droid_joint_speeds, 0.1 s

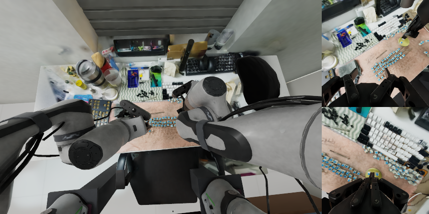R joints 17 20 -1 -144 3 165 -15, 439 -238 55, 0 1 -100, 46 -89 -1, 3. L joints 121 -18 -155 -145 48 190 -52, 398 9 121, 33 -24 -91, -58 -82 1, 88. Camera 320 -65 714, 21 -5 -98, -7 -100 4

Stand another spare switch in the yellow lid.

[-0.01, 0.00, 0.01, 0.00, -0.01, 0.00, 0.01, 1.00, 0.00, 0.00, 0.00, 0.00, 0.00, 0.00, 0.00, 0.00]
